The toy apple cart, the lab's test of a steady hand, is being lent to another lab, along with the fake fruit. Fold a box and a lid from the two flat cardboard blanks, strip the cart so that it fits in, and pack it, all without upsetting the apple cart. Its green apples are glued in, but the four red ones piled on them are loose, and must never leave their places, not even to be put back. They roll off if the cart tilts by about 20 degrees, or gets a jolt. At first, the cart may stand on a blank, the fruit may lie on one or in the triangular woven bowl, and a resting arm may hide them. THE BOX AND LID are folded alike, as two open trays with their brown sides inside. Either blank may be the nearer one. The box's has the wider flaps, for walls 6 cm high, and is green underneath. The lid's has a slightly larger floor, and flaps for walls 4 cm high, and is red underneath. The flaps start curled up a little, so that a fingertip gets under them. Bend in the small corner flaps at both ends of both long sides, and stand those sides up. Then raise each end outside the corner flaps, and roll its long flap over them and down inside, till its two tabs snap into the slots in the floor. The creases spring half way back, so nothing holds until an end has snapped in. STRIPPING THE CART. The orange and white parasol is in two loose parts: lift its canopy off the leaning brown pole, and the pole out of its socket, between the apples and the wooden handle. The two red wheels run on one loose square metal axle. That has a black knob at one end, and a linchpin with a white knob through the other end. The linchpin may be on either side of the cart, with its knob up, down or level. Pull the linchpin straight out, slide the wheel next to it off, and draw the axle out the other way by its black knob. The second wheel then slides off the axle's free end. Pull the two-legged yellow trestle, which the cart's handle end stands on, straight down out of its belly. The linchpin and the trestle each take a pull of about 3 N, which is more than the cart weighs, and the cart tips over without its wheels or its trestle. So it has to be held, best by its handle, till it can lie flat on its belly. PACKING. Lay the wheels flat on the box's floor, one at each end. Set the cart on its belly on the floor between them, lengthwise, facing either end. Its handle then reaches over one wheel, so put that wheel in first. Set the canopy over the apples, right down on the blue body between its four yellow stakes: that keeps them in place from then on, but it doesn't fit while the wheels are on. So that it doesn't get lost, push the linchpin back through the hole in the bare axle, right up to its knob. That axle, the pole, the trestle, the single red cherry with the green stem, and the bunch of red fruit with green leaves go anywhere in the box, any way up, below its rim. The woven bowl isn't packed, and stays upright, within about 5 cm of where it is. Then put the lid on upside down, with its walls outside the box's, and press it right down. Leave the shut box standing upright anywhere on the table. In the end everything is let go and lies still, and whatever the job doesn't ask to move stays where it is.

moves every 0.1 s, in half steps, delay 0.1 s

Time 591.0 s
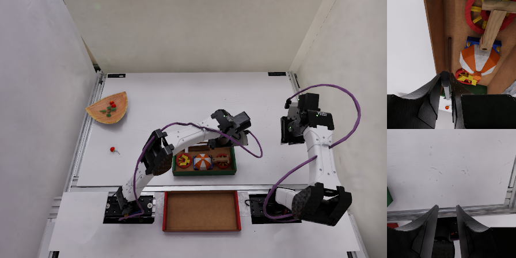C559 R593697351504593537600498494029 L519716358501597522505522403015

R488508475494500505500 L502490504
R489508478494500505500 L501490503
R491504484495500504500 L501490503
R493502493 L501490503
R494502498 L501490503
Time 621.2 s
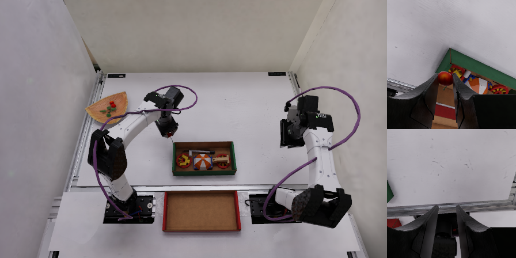C559 R592698348502594533600500493029 L478709368490596525590498544023

L642488490515536506490
L638488490515532506490
L636490488517530504490
L641488492520532499490
L644486494523536494490
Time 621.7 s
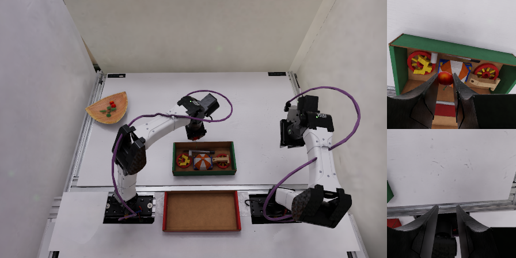C559 R592698348502594533600500493029 L507710364497595532598497518023

L646492495525528488490
L647498494526522484490
L608522494513512495490
L572540498502504508490
L535530505499498512490
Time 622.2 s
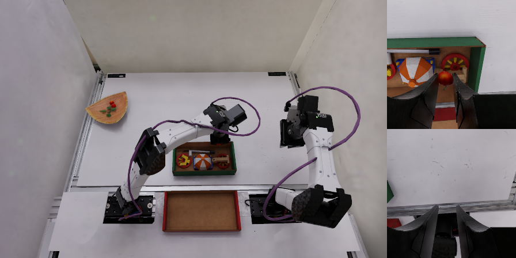C559 R592698348502594533600500493029 L531714359506593537600493501023

L508514506500494510490
L494494501504494505490
L498478503507496500490
L498486506506498499490
L492494504502500501490
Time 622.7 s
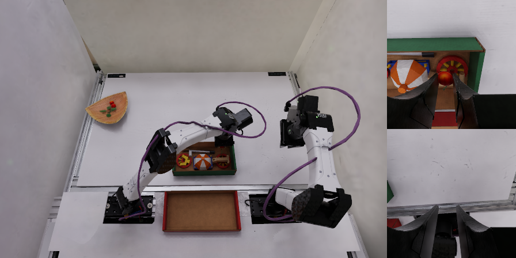C559 R592698348502594533600500493029 L531719359500594533600499502023

L494494505
L495494504
L495494504
L498494503
L498494503
L498494503
L498494503
L499494502
L498494503
L498494503
L498494503
L499494502
L498494503
L505498506506498495490
L510500510508498488490
L512516511508498488490
